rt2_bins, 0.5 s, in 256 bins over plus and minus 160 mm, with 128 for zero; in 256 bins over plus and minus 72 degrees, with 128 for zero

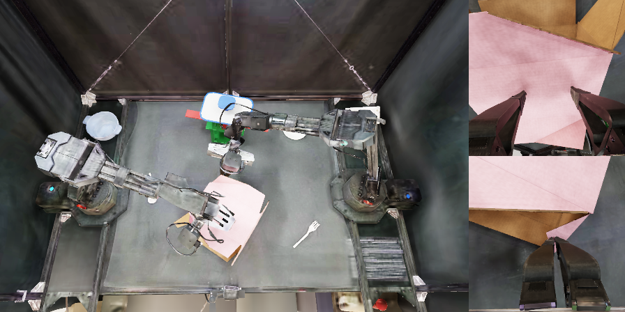R 36 25 113, -58 27 -77, 16 96 21, 0. L -90 45 152, 14 -10 -98, 57 82 0, 58. Camera -308 4 1033, 42 -2 -91, -2 -100 1

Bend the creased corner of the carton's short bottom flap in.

0 119 129 122 128 128 128 255 127 128 128 128 128 128 53
